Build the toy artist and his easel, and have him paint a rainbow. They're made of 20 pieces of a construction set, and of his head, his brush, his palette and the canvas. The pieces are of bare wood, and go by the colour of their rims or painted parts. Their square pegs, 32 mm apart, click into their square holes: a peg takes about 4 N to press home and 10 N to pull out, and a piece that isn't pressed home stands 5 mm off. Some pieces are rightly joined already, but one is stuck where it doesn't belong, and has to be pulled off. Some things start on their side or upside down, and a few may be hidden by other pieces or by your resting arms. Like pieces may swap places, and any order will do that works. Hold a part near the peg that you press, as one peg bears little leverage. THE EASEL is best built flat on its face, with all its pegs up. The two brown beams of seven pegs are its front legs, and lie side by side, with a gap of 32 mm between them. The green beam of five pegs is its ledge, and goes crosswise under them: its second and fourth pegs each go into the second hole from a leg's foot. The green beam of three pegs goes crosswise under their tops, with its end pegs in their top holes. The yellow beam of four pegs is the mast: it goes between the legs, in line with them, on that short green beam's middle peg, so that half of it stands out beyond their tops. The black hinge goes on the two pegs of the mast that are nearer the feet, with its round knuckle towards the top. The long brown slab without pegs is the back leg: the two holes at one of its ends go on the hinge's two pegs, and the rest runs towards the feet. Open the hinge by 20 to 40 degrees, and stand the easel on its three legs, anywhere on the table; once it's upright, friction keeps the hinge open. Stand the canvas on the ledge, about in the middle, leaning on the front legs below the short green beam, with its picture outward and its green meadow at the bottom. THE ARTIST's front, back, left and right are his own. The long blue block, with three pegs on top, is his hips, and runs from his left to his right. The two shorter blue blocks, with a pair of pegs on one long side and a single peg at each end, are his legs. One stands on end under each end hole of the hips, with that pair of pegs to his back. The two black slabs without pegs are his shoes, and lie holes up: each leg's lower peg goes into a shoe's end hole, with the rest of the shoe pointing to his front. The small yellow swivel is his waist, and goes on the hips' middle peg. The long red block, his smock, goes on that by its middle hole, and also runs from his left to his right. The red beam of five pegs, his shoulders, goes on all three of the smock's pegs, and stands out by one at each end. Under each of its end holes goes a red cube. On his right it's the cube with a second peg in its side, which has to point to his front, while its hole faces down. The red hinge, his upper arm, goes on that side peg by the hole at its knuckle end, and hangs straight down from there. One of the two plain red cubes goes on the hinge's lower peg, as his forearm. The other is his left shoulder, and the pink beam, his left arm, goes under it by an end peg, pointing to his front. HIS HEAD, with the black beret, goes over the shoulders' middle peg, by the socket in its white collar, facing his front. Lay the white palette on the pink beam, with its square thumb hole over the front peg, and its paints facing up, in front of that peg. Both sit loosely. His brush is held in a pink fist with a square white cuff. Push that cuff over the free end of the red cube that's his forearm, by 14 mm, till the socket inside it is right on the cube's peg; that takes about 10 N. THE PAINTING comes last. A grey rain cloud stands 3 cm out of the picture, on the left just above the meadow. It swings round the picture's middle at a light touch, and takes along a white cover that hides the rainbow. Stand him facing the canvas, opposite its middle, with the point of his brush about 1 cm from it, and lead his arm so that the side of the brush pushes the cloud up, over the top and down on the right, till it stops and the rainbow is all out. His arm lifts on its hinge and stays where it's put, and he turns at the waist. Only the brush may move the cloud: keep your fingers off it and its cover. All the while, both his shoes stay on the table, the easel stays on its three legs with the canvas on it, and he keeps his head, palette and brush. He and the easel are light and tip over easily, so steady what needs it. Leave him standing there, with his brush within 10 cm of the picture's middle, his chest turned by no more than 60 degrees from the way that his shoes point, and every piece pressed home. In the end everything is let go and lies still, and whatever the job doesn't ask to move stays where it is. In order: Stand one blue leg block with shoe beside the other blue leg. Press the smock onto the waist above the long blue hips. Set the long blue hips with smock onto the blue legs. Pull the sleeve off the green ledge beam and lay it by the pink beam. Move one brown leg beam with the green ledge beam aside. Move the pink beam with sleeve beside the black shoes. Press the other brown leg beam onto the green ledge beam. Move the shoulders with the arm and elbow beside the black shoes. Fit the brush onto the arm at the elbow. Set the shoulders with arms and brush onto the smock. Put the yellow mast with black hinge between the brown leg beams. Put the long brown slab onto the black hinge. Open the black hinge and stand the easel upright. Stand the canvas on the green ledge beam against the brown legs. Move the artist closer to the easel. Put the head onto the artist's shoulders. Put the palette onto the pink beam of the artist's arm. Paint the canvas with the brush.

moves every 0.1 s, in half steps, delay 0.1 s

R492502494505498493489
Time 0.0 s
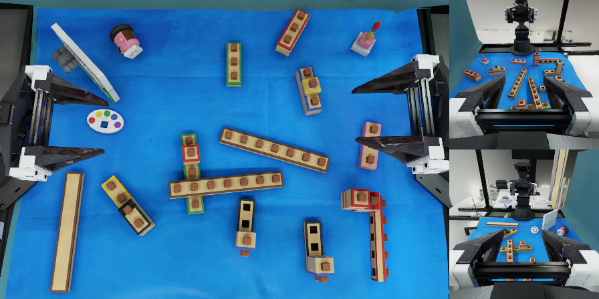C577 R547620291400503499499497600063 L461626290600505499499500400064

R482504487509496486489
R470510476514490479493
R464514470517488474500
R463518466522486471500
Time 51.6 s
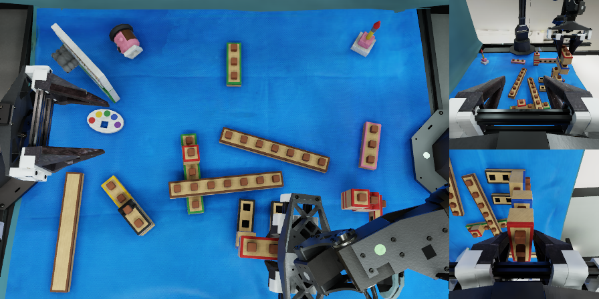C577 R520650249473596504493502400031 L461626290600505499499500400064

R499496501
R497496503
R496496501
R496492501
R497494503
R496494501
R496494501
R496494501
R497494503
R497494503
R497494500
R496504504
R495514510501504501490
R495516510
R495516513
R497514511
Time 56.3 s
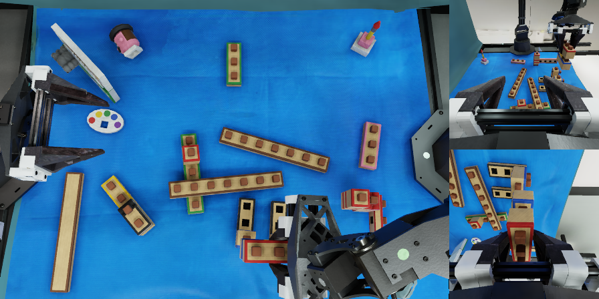C577 R521646248468595504499504400031 L461626290600505499499500400064

R494514508
R494514508500506497490
R494512508
R494514508
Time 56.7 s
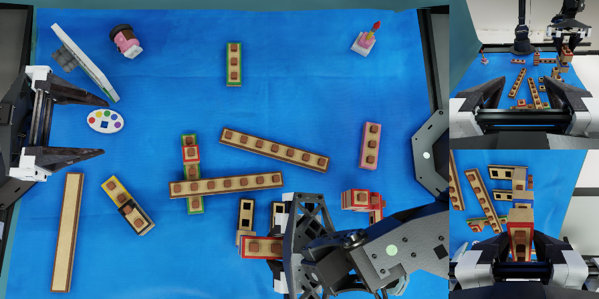C577 R521649249470595505497504400031 L461626290600505499499500400064

R493510507500504500490
R497504506
R500498506500500500490
R498496504
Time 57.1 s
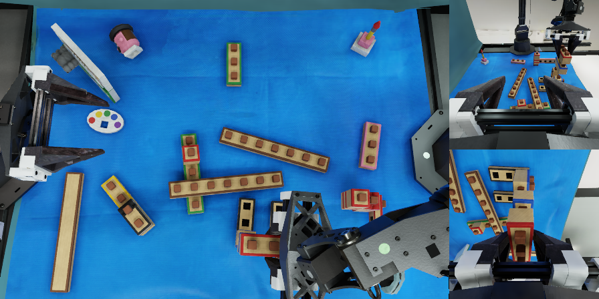C577 R520650250471595505496504400031 L461626290600505499499500400064

R497496503
R499494501
R497494503
R498494504
R497496503
R497494503
R497494503
R500494503
R499494501
R499496501
R499496501
R499494501
R497496503
R499496501
R497506503
R497516506497502500490
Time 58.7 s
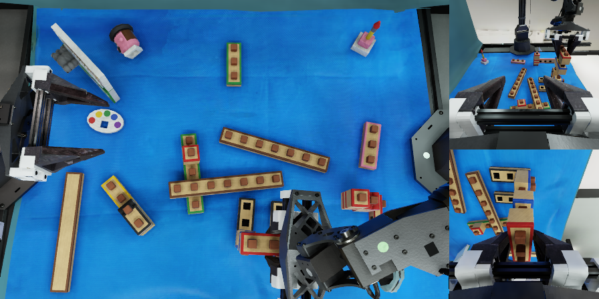C577 R520651250471596505496504400031 L461626290600505499499500400064

R497514506
R497514506
R498514504
R500512503
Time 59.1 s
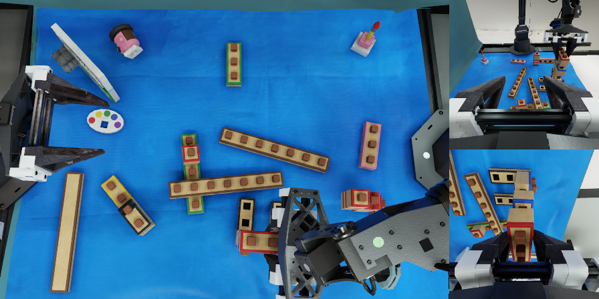C577 R520653251471596504495503400031 L461626290600505499499500400064

R497514506
R498516507
R500514506
R498510504
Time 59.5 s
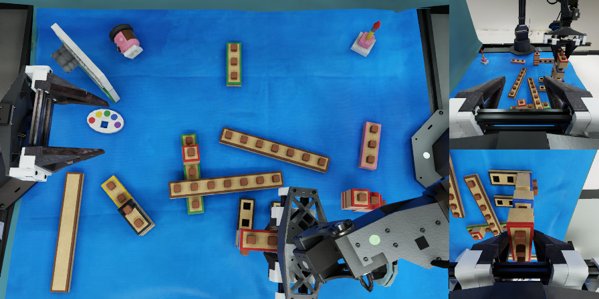C577 R520655252471596504495503400031 L461626290600505499499500400064

R500512503500502500490
R501510504
R501504504501500499490
R501502504
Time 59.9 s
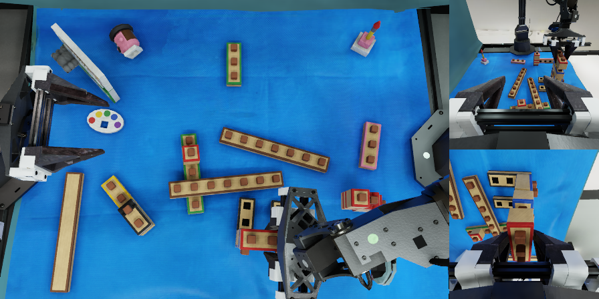C577 R520656252471596504495503400031 L461626290600505499499500400064

R501502504
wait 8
R504512499502498496490
R510524496505496493490
R520544504506500486490
R526564511508502482490
